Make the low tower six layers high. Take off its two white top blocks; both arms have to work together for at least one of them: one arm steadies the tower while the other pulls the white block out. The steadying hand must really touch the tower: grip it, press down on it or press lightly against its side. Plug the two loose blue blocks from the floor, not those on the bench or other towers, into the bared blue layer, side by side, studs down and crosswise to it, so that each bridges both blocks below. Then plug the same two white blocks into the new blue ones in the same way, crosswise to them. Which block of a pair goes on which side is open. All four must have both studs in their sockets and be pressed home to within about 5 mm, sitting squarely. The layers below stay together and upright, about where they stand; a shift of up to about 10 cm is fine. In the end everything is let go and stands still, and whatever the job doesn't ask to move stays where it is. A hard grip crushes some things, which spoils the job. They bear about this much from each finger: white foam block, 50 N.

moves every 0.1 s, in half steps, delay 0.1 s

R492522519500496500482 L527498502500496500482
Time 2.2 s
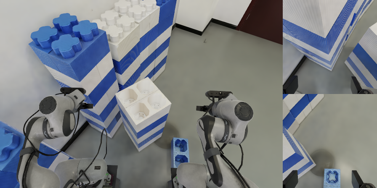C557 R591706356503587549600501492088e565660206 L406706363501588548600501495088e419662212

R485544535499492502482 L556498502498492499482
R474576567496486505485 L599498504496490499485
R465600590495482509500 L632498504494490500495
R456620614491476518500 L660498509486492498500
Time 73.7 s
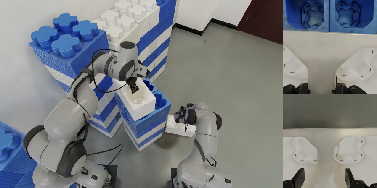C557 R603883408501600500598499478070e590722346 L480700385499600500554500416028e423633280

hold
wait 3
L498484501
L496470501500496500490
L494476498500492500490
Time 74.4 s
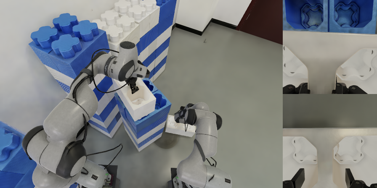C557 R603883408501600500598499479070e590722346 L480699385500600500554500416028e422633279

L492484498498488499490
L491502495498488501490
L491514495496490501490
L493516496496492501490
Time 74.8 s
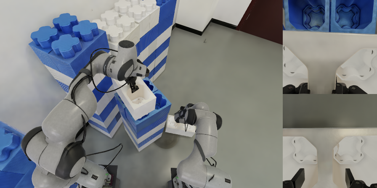C557 R603883408501600500598499479070e590722346 L479698385500600501556500417028e422633279

L495510496498492501490
L496504501500494500490
L498500501500494500490
L498500501500494500490
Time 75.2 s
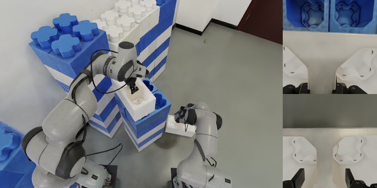C557 R603883408501600500598499478070e590722346 L479700384500600499556499417028e422633279

L498500501500494500490
hold
hold
hold
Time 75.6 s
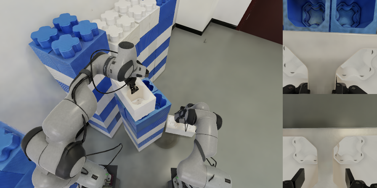C557 R603883408500600500598500478070e590722346 L479700384500600500558499418028e422633279

hold
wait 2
R499520498 L498500499
R497540497 L498500501
R496558499 L498508501
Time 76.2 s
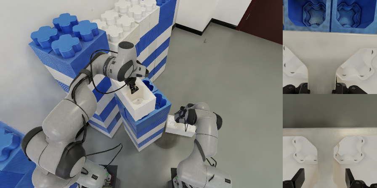C557 R602884407500600500598500478070e590723346 L479700384500600500558499419028e422633279

R499570504 L498514499
R501576511 L500522500
R502576513 L500524500
R503576518 L500526500
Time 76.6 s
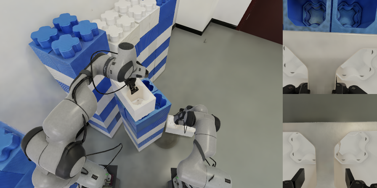C557 R602891405500600499598500478070e590730345 L478702385500600499558499419028e422633279

R503574518 L500526500
R505556520 L500530500
R505538518 L501536498
R503522518 L499542498
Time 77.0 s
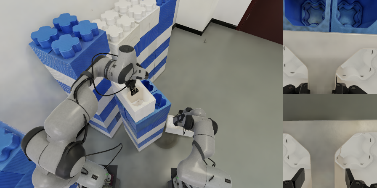C557 R602900405500600499598500478070e590739342 L479705385500600499559499419028e422633279

R503512518 L497544495
R502508515 L497544495
R500508513 L499544496
R500508508 L499532496
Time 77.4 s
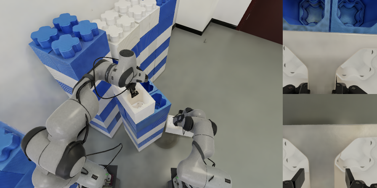C557 R602901407500600499598500478070e589742342 L478712384500600499559499419028e422633279

R499508504 L499522496
R500506500 L499512496
L499512496
L501512498
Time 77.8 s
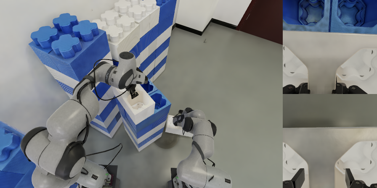C557 R602902407500600500598500478070e589743341 L478714384501600500559499419028e422633278

L501512498
L501512498
L501512498
L501512498
L501510498
L501510498
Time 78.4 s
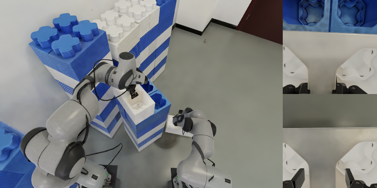C557 R602902408500600500598500478070e589744341 L478714384501600500559500419028e422633278

L501510498
L501510498
L501510498
L501510498
L501510498
L501510498
L501510498
L501510498
L501510498
L501510498
L501510498
L501510498
L501510498
L501510498
L501510498
L501510498
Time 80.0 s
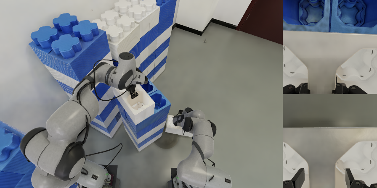C557 R602902407500600500598500478070e589743341 L478714384501600500559500419028e422633278

L501510498
R500500500500500500460 L501506498498502501540
R502500501500500500460 L501500498498502501540
R502500501500500500460 L501470498498502501540
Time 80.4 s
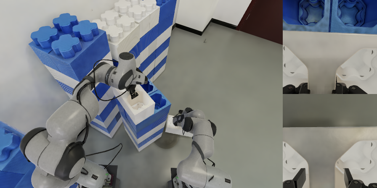C557 R602902407500600500598500478061e589743341 L478715384501600500559500419032e422633278

R502500501500500500460 L502436501499502502533
R502500501500500500460 L495392494499502502523
R500502500500500500465 L488358484498502501514
R500468500500500500472 L454360451497500503505
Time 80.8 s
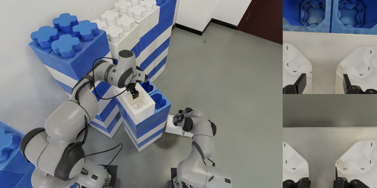C557 R602902407500600500598500479028e589742341 L478708384501600501559500419067e421633277

R500434500500500500472 L421374421
R499384504502496501472 L392406393
R496346507502490501490 L374432375
R488314505499484502490 L365456362
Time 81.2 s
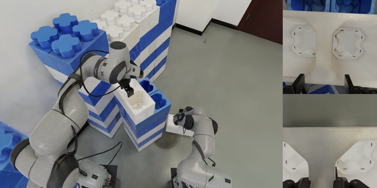C557 R602895408500600500598500479028e589735343 L469692375500600501560500420070e417634267

R481296501498478501490 L363472356
R472288496498474501490 L367482357
R463288491498472501490 L370488360
R458290486498470501490 L379490373
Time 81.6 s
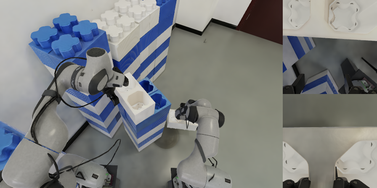C557 R602869413501600501599500487028e590710346 L452687357501600500560499420070e409638248

R458292486496470501490 L388492384
R460294486496466501490 L402494400
R464294489498464501490 L413494414499504504500
R467294490498460499490 L438494440499504504500
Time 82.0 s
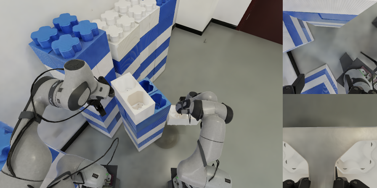C557 R597840413500600500600500500028e588685340 L437686342502600501560499420070e403646232

R474296490500456500490 L459494463496504505500
R481296492500450500490 L473494479496504505500
R488296497500444500490 L479496487494504507500
R496296501501438498490 L479494492494504507500
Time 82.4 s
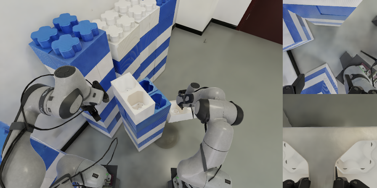C557 R591812414499600499598501520028e586665329 L434686337503600502559500420070e401651226

R503298505503434497490 L479492492494502507500
R505298510503430497490 L483490493496502505500
R509300513503426497490 L490488497
R506302516502422499490 L496488501
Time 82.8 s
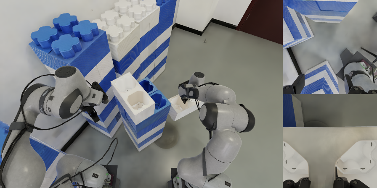C557 R590783414499600499586501550028e585651316 L431687336500600500559500419070e401651226

R500304521502422501490 L499492502
R492308527504422501490 L499496502
R485312529504422501490
R477318529504420501490
